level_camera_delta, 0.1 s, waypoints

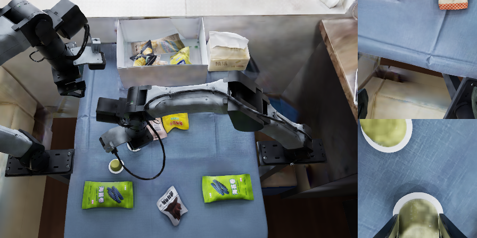R -139 822 263, -18 98 -10, -54 -1 84, 36. L -285 674 400, 5 100 2, 31 1 -95, 97. Camera 860, 0 92 38, 100 0 0

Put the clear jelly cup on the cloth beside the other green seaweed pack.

R507469502500501498495 L492512502497499506501
